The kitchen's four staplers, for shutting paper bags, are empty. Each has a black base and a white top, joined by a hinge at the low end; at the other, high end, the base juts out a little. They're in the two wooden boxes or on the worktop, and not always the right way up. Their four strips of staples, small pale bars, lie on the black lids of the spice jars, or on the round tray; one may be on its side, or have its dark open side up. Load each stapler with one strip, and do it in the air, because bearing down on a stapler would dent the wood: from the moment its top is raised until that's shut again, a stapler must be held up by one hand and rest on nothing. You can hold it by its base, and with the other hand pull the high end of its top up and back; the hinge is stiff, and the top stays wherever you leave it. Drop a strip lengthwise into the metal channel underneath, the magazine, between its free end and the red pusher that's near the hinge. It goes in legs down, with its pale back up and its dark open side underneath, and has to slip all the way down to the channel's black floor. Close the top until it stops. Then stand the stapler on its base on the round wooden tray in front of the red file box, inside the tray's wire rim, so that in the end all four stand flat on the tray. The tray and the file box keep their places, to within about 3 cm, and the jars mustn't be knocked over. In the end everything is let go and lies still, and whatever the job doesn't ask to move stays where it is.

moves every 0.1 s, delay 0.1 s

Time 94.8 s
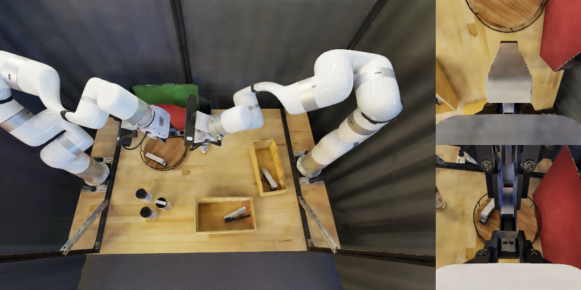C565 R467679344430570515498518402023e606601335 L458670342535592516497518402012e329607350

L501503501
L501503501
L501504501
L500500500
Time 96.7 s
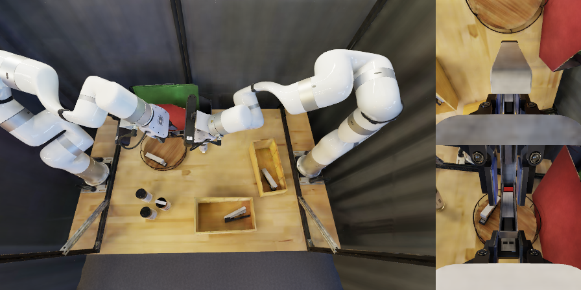C565 R467679344430570515497518402023e606601335 L456664341533593517498519402020e328608350

L479451491499501497490
L468455492499501498492
L456475496500501498495
L448494499
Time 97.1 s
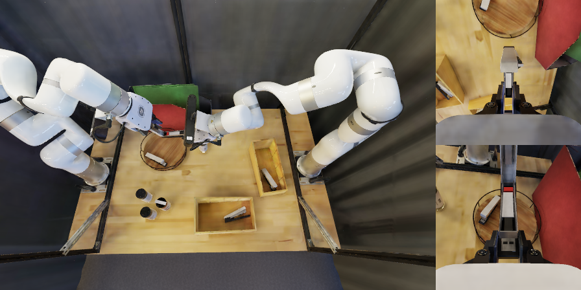C565 R467679344430570515497518402023e606601335 L443649339534592516497518402009e319613353

L455511502
L466518503
L481522504
L495519503
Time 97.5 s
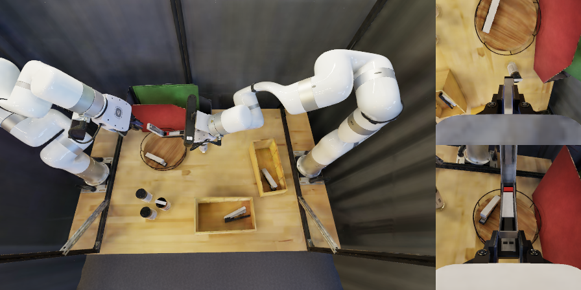C565 R467679344430570515497518402023e606601335 L428655340535592516497519402009e307622358

L499511502
L500503501
hold
hold
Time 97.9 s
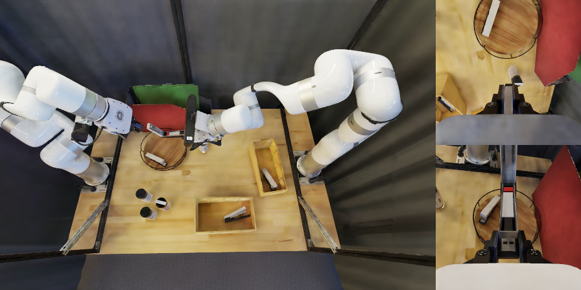C565 R467679344430570515497518402023e606601335 L428659341535592516497518402009e307623358

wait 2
L510501500
L519503500499499500500
L530500499
L538493499
L541499500
